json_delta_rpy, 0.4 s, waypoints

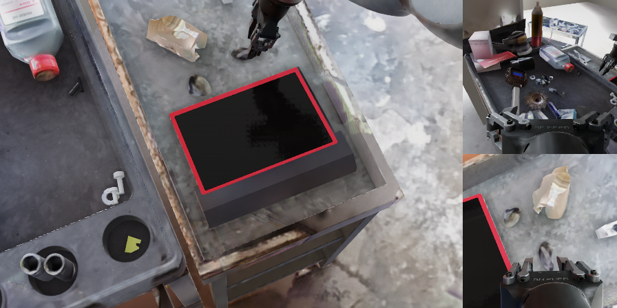R 611 -108 -152, 1 27 -96, 97 -23 -6, 40. L 291 455 174, 73 -33 -59, -38 -92 5, 102. Camera 79 25 865, 31 -6 -95, -18 -98 0

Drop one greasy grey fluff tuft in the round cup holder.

{"right": {"position": {"x": 1.2, "y": 4.3, "z": -13.6}, "rotation": {"roll": 0.0, "pitch": 0.0, "yaw": -0.1}, "grip": 0.40}}
